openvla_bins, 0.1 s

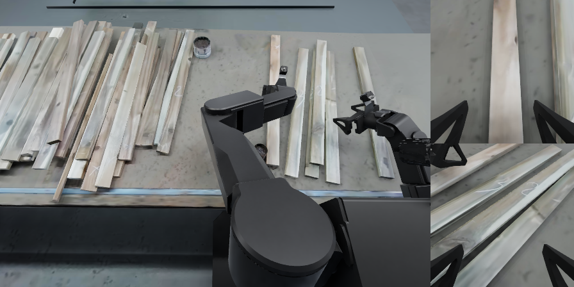R 502 -113 781, -37 -33 87, 83 -53 15, 93. L 261 -214 884, 10 -23 97, 99 13 -7, 80. Camera 752, -1 -45 -89

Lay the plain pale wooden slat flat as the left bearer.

128 128 128 128 128 128 237 128 128 128 128 128 128 207
